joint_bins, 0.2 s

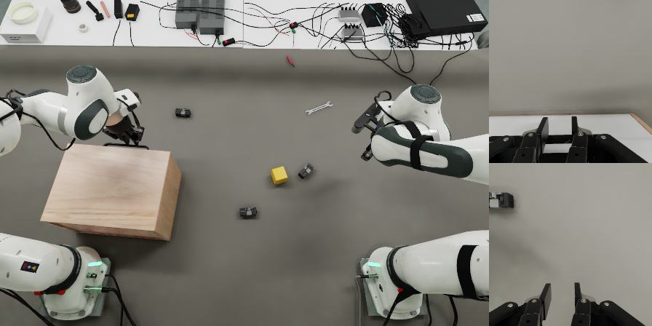R joints 13 -16 -4 -159 -2 142 -33, 371 -460 152, 0 0 -100, 72 -70 0, 31. L joints -10 -4 -9 -147 -2 141 -14, 416 372 154, -2 0 -100, -9 -100 1, 30. Camera -54 -17 1074, 39 -1 -92, 0 -100 1

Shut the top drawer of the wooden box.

128 128 128 128 128 128 128 89 128 128 128 128 128 128 128 89
